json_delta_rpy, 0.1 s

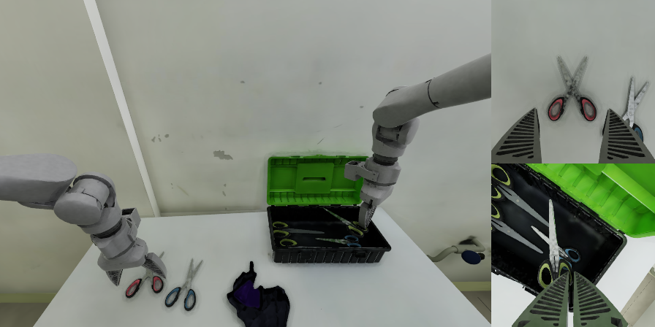R 518 -373 113, -3 -6 -100, 57 -82 3, 5. L 378 330 51, 10 1 -99, 15 -99 0, 119. Base. Camera 46 26 626, 86 0 -50, -1 -100 -1

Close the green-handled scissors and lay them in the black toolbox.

{"right": {"position": {"x": 0.0, "y": -0.3, "z": -6.1}, "grip": 0.00}, "left": {"position": {"x": 1.1, "y": 0.7, "z": -5.3}, "rotation": {"roll": 0.0, "pitch": 0.1, "yaw": 0.1}, "grip": 1.00}}
